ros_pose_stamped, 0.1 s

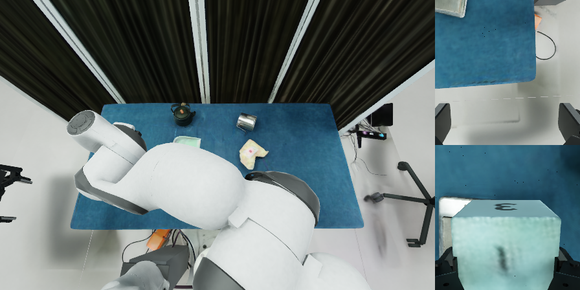R 401 320 124, -1 -1 -100, -16 -99 1, 60. L 237 520 314, 0 0 -100, -100 3 0, 85. Camera 195 1 845, 39 1 -92, 5 -100 1
right_pose: {position: {x: 0.4007, y: 0.3201, z: 0.1238}, orientation: {x: 0.997, y: -0.078, z: -0.003, w: 0.006}}
right_gripper: {position: 0.0596}
left_pose: {position: {x: 0.2372, y: 0.5203, z: 0.3139}, orientation: {x: 0.698, y: -0.716, z: 0.000, w: 0.002}}
left_gripper: {position: 0.0849}

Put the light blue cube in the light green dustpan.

right_pose: {position: {x: 0.4173, y: 0.2894, z: 0.1260}, orientation: {x: 0.998, y: -0.066, z: -0.002, w: 0.001}}
right_gripper: {position: 0.0195}
left_pose: {position: {x: 0.2372, y: 0.5203, z: 0.3139}, orientation: {x: 0.697, y: -0.717, z: 0.000, w: 0.002}}
